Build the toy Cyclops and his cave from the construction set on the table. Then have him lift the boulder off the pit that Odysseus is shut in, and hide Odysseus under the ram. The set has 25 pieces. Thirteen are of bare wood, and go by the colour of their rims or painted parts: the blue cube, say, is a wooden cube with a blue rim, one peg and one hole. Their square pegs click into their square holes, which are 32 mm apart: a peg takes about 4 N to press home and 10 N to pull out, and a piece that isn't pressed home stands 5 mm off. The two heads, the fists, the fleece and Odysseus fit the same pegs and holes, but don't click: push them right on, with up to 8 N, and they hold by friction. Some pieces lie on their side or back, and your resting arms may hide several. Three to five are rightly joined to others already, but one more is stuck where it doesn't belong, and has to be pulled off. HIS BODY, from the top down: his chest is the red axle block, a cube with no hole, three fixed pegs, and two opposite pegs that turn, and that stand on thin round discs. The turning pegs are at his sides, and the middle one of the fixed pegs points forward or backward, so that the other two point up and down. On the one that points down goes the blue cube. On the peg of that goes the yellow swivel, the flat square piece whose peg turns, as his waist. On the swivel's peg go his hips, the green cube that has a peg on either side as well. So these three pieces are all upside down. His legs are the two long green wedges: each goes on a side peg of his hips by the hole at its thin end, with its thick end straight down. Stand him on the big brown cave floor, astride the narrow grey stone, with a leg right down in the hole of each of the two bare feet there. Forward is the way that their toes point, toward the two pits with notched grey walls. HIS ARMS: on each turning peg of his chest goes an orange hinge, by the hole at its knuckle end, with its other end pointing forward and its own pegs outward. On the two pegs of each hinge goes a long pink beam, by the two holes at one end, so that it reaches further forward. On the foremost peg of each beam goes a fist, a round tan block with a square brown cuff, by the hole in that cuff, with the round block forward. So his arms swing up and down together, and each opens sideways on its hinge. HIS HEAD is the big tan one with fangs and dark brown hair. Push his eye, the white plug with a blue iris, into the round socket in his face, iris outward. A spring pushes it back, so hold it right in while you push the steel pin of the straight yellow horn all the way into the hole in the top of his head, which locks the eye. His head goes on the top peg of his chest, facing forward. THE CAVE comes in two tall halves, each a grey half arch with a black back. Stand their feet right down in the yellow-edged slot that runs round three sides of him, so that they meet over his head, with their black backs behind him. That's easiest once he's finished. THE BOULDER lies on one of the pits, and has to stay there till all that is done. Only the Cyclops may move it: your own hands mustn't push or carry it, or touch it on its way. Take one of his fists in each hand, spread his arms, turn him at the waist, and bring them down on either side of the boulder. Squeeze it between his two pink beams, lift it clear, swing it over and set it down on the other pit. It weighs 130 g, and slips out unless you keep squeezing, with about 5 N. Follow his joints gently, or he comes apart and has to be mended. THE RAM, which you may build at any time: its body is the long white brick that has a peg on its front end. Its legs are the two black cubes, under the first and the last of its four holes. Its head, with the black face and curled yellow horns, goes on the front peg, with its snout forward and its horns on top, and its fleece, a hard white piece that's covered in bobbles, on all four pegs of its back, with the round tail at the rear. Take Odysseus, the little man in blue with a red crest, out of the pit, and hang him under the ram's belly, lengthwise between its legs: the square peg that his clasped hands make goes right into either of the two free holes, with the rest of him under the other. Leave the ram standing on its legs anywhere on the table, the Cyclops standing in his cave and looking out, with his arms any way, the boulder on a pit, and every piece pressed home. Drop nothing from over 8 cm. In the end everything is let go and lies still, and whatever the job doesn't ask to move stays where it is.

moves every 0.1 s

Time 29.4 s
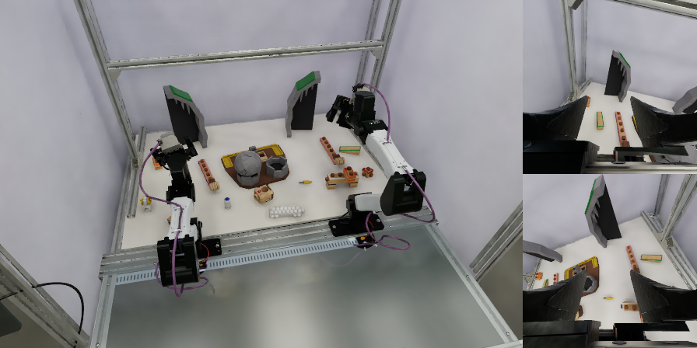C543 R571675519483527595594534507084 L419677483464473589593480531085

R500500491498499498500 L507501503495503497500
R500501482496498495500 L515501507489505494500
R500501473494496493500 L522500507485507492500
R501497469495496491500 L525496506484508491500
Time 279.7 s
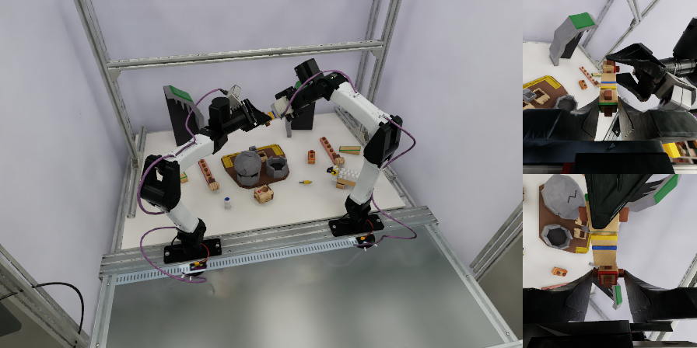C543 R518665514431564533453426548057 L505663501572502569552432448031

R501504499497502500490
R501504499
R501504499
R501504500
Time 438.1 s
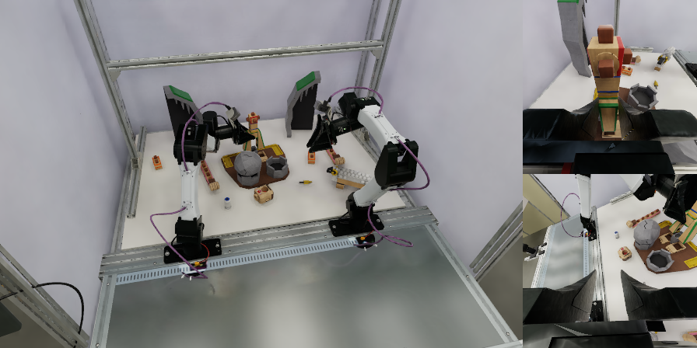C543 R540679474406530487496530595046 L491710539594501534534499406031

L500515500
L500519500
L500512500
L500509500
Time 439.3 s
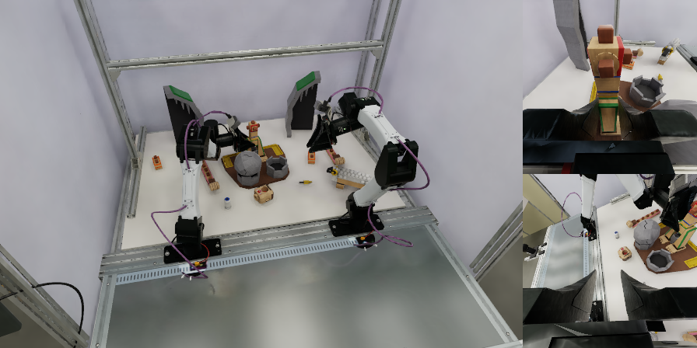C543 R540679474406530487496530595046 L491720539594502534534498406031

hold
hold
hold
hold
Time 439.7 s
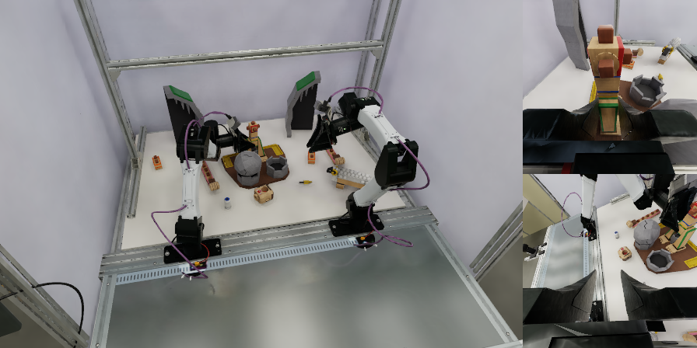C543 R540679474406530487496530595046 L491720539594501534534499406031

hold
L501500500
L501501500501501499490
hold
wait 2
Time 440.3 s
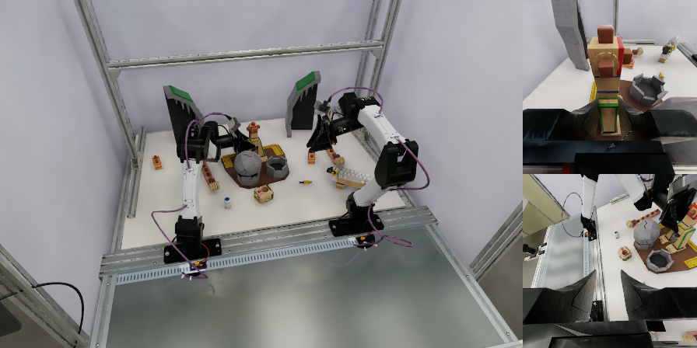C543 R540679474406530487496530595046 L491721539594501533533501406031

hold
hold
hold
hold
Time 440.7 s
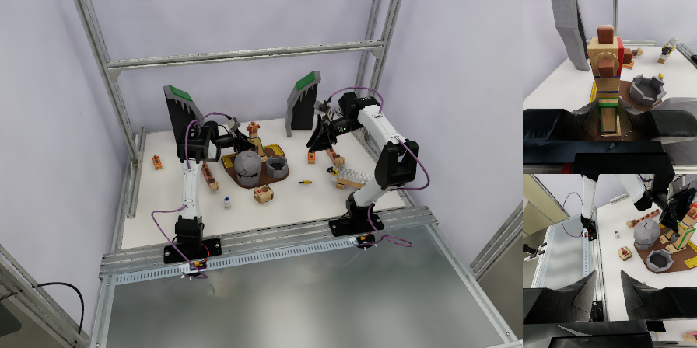C543 R540679474406530487496530595046 L491720539594500533533500406031

hold
hold
L501499500
L502499500
L502499500
L502499500
L502499500
L502499500
L502499500
L502499500
L502499500
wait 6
L499500501
L497500502
L497500502
L499500502
hold
L499500502
L499500502
L499500502
L499500502
L499500502
L499500502
L499500502
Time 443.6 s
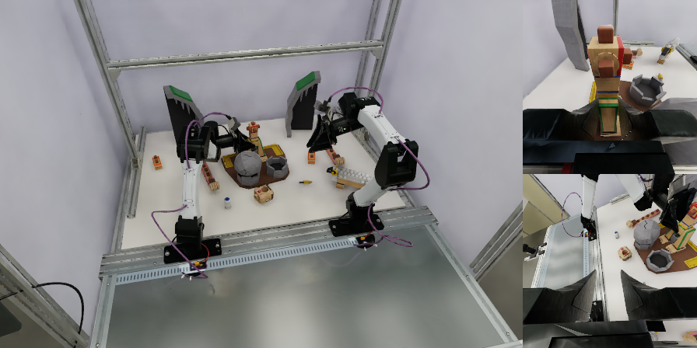C543 R540679474406530487496530595046 L491720539594500533533500406031

L499500502
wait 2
L499502500
L499502500
L499502500
L499502500
L499502500
L499502500
L499502500
L500502500
hold
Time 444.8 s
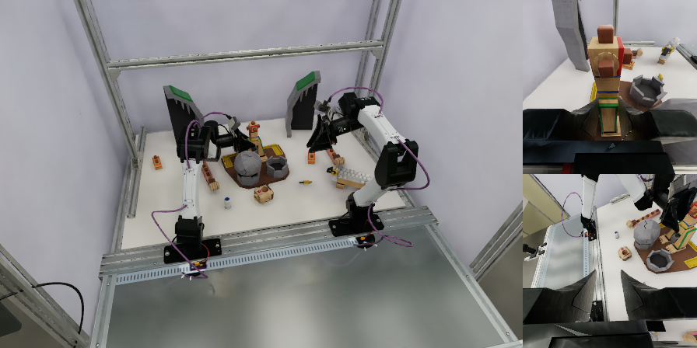C543 R540679474406530487496530595046 L491720539594500533533500406031

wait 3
L499504500499500500490
L499507500
L499510500498500500490
L500510500498500500490
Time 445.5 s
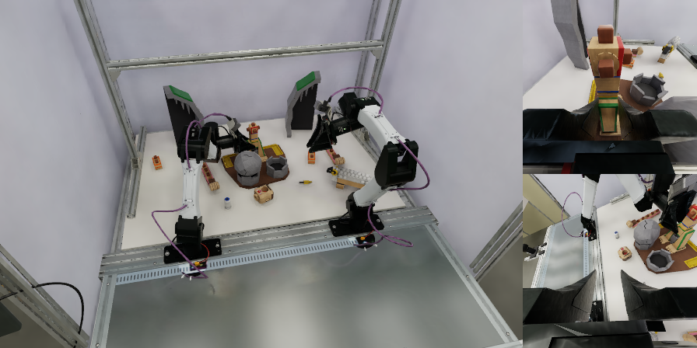C543 R540679474406530487496530595046 L491722539594501533533498406031

L499509500498500500490
L500508500
L500505500
L500502500
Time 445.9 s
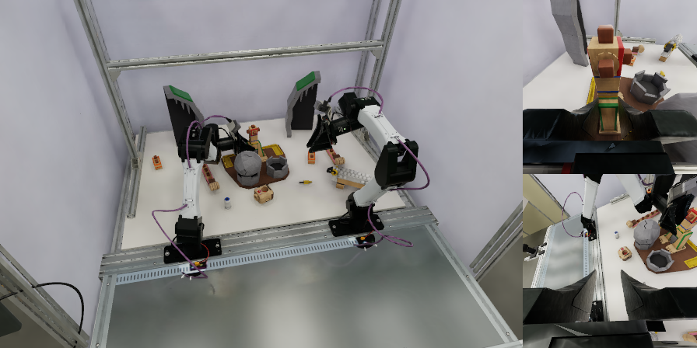C543 R540679474406530487496530595046 L491725540594502534534496406031

hold
L500498499
L500498499
L500498499
L500498499
L500498499
L500498499
L500498499
L501498499
hold
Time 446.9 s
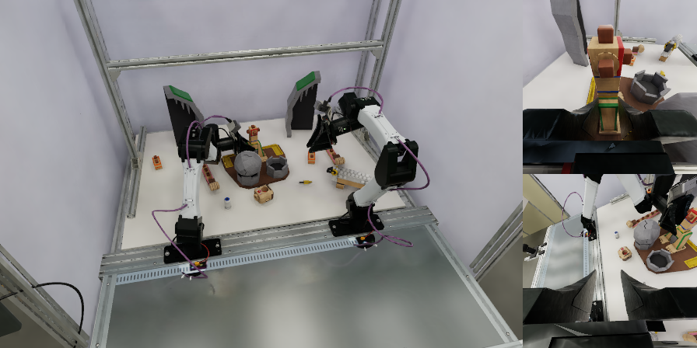C543 R540679474406530487496530595046 L491726540594502534534496406031

hold
hold
L500499499500500500518
L500499499499500500518
L500500499499500500517
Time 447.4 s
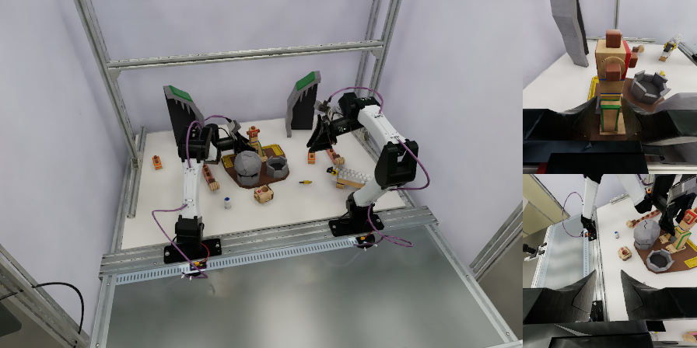C543 R540679474406530487496530595046 L491725540594501534534497406047

hold
hold
hold
hold
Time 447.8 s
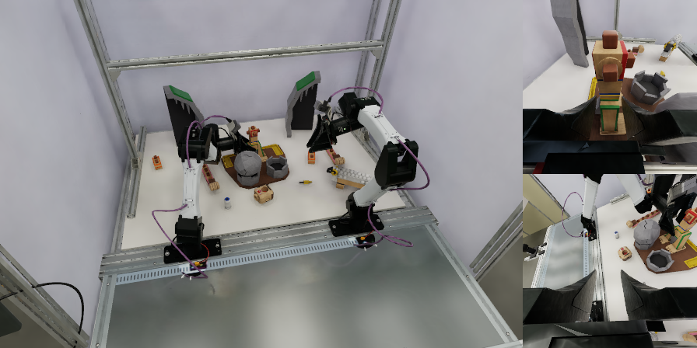C543 R540679474406530487496530595046 L491725540594501534534497406048

hold
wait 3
R501507504501500497500 L490498496
R502514508503499495500 L480495493
R504521511504499492500 L472492490499499501500
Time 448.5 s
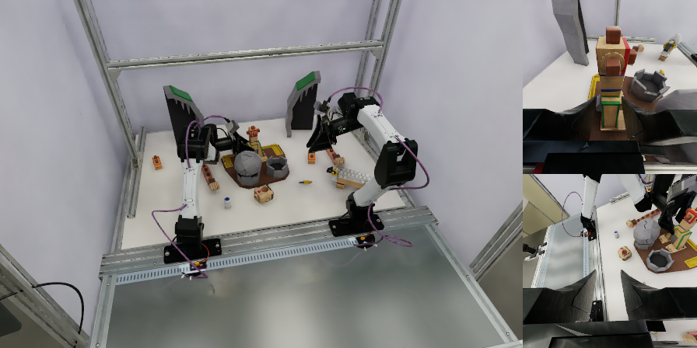C543 R540680475406531486496530595046 L488726539594502534534496406048

R505527513506498489500 L469489488500499502500
R507529513507498488500 L472488488501498504507
R507530513508498487500 L476490490502498506507
R508530513508497487500 L477496490501497508505
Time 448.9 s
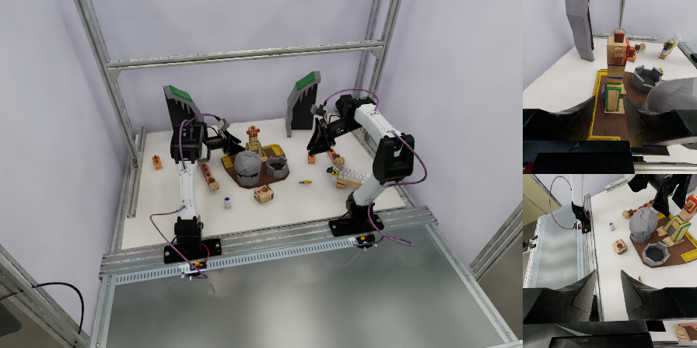C543 R542687479409539487498527596046 L478722538593505538538496407054

R508530513508497487500 L476502489500496510500
R508530514508497487500 L476507486499496511500
R508530513508497487500 L476510483499496512500
R508530513508496487500 L476511480499496513500
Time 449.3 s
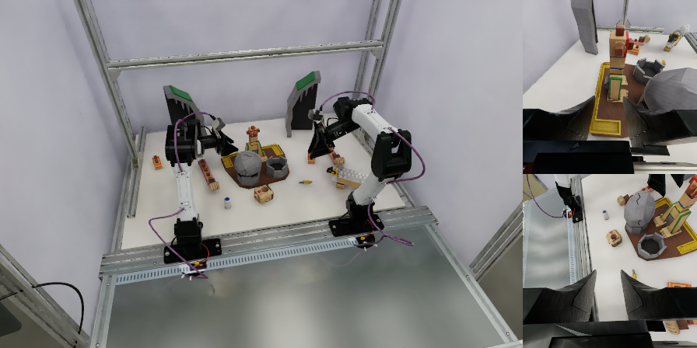C543 R543693482413547487499524597046 L472721536591512541541499409054

R508530513508496486500 L476512478498496513500
R508530513508496486500 L477512474498497514500
R508530513508496486500 L478513471497498514500
R508529513508496487500 L480513466496500514500
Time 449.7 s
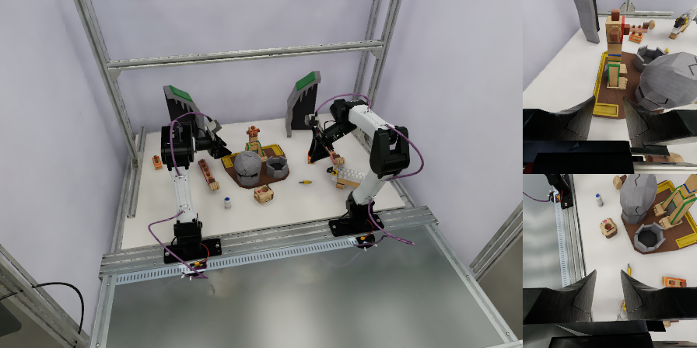C543 R545701486419558488498519598046 L464722529587523544544503410054

R508529513508496487500 L481514462496501513500
R509529514508496487500 L482513458495502513500
R508529514508496486500 L483512455495502512500
R508528514508496486500 L486510451495504512500
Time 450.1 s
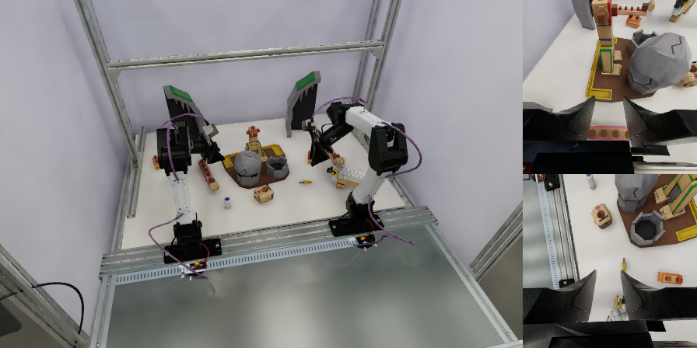C543 R547709489426566489498514599046 L458722520584534543544505410054

R508528514508496486500 L488509448495505511500
R509528514508496487500 L491508445494506510500
R509528515508496487500 L493507443494507509500
R509528514508496487500 L495505440493508508500
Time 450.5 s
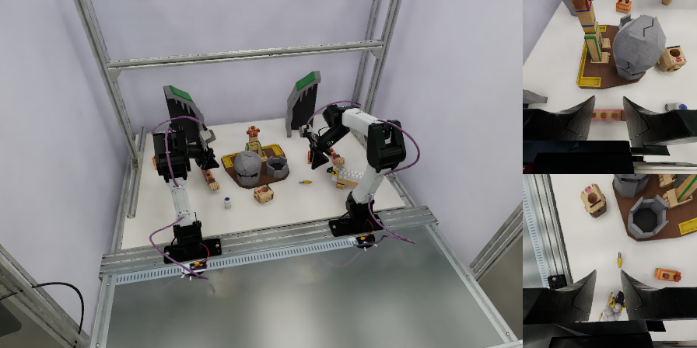C543 R548716493433573490496510599046 L454721507581543539540507409054

R508526514508496488500 L497503439493509507500
R506520511507497490500 L500504451494508505500
R506518511507497491500 L503505450494508503500
R505519510507497491500 L504504448494509503500
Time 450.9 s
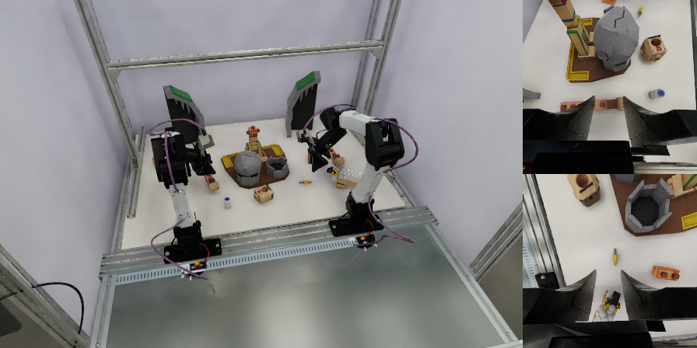C543 R550722495438578492495506600046 L453720495581548533534507406054

R505517508505497492500 L504504453494508502500
R504518508505497492500 L505504451494508501500
R504518509505497492500 L507506448494509501500
R503516507505498492500 L508508451493509500500
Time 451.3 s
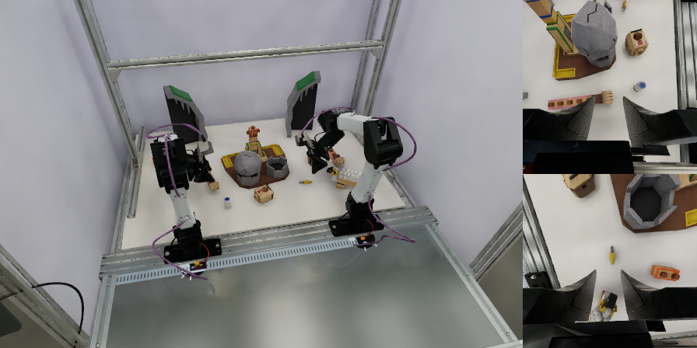C543 R550726497442581493494504600046 L453720484582551527529505404054

R503516506504498493500 L510509453494509500500
R502514506504498494500 L511510458495509499500
R502513505504498494500 L511513459495508498500
R502512504503498494500 L509510465496507498500
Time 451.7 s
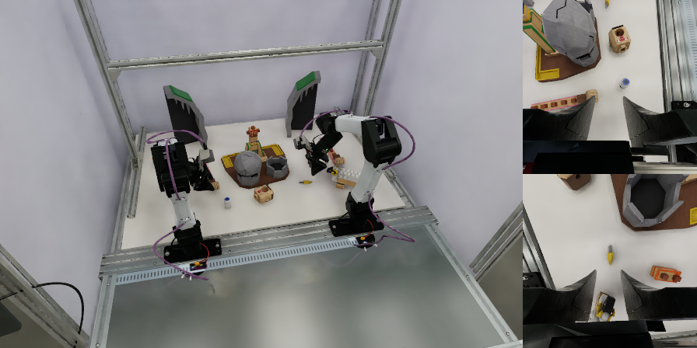C543 R550729498445583494493502600046 L455722474583552520522503403054

R502511503503498495500 L510510472496505498500
R502510503503499495500 L510510478497505498500
R502510503503499495500 L511510481497504498500
R502509503502499496500 L511510483497504499500
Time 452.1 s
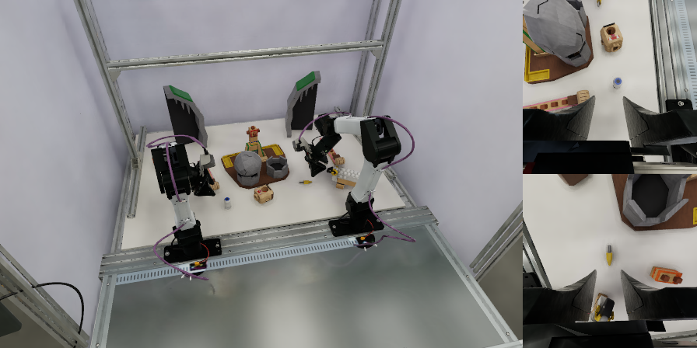C543 R550731498446584495493501600046 L456724470584551518520501402054

R501508503502499496500 L511509485497504499500
R502508502502499496500 L510509487498504499500
R502508501502499496500 L511509487498504499500
R502507501502499496500 L509509488498503499500
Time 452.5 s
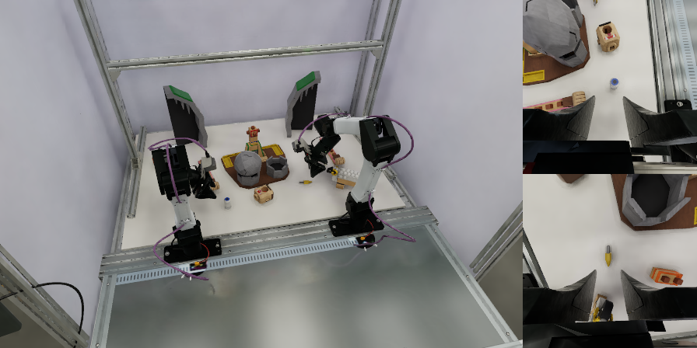C543 R550733499446584495493501600046 L458726468584551517519501402054

R502506501502499496500 L508506489498503499500
R502505501502499496500 L507504492498502499500
R502504500501499496500 L506504492497502498500
R502504500501499496500 L507504491497502498500
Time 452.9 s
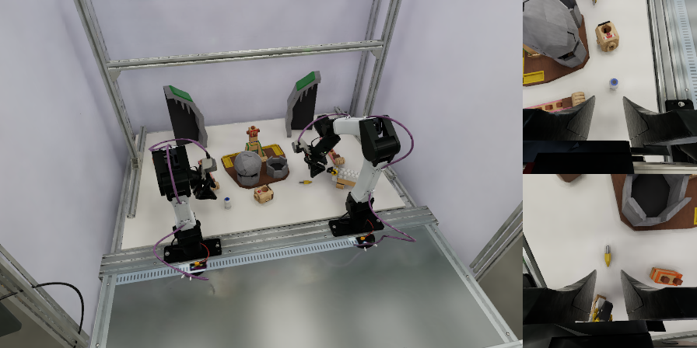C543 R550733499446584496492500600046 L458726468584552517519502402054

R502504500501500496500 L507504491496502498500
R502503500501500496500 L507504491496502498500
R502503500501500496500 L507504491496502498500
R503503500501500496500 L507504491496502498500
R503503500501500497500 L507504491496502498500
R502503500501500497500 L506503492497502498500
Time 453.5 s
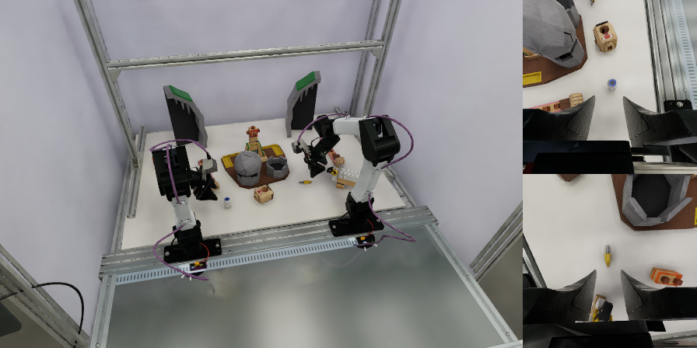C543 R550733499447585496492500600046 L459727467584551516517501402054

R502503500501500497500 L504502494497501499500
R502503500501500497500 L502501496
R502503500501500497500 L502500497
R502503500501500497500 L501500497
R502503500501500497500 L501500497
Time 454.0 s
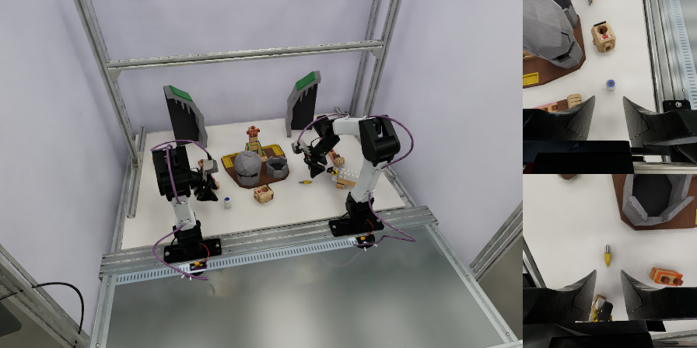C543 R550734499448585496492500600046 L459727466585551515517501401054

R502502500 L501500497
L501500497
L501500497
L501500497
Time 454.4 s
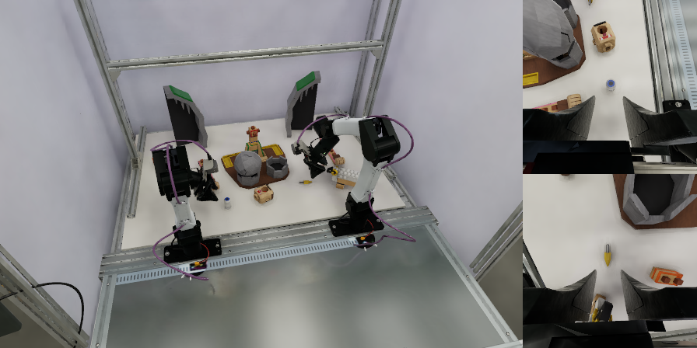C543 R550734499449586496492499600046 L459727466585551515517500401054

L501500497
L501500498
hold
hold
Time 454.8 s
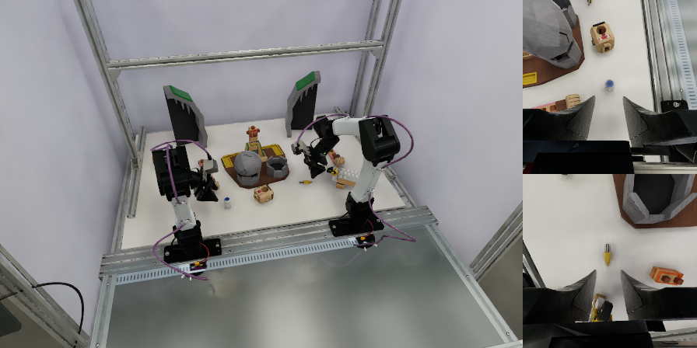C543 R550734499449586497492499600046 L459727466585551514517499401054

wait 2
R498505499 L505504500500499499500
R496511499 L509508500
R495516499 L513511502500497499500
R494518500 L513509507503496499500
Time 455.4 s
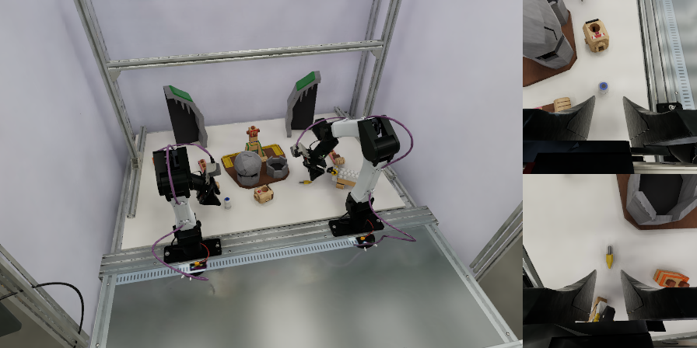C543 R550737498449586496492500600046 L462730463585551511516494402054

R495513502 L509503512505496499500
R495512503 L507502514506496499500
R495510505 L506502515506497498500
R495511504 L507504512506498498500
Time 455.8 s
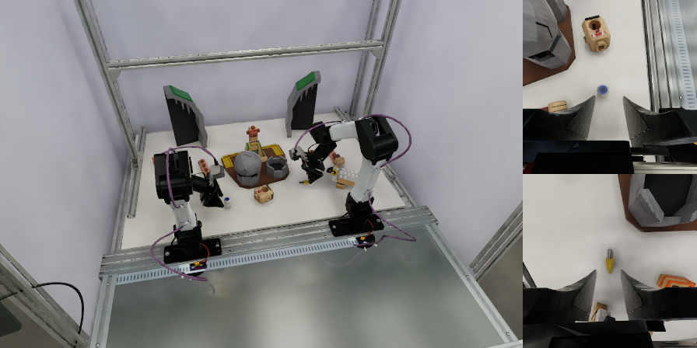C543 R548741498449586496492500600046 L465734463584552512519493402054

R497509503 L505501512506498498500
R497508503 L505500512506498498500
R497508503 L505499512507499498500
R496509502 L506500511506499498500
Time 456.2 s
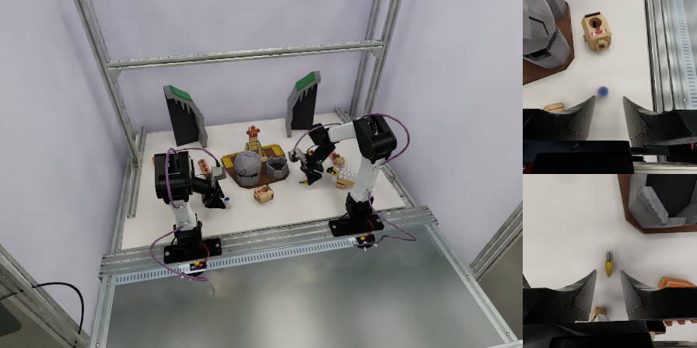C543 R548744498449586496492499600046 L466736464584553513519493402054

R496510501 L507501511507499498500
R497507502 L505499511506499498500
R498504502 L504497511507499498500
R499502503 L502494512507499498500
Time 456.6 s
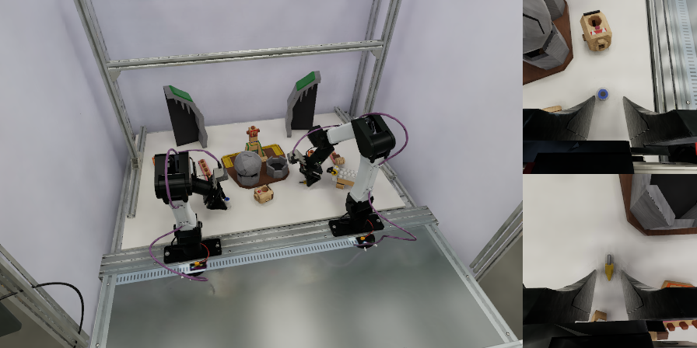C543 R547745498449586496492499600046 L467737464584553514520493402054

R500502502 L502494511507500498500
R500502501 L502493509506500498500
R500502500 L502494508506500498500
L502494509506500498500
L502494508506500498500
L502493508506500498500
L502494508506500498500
L502493508506500498500
L502494508506500498500
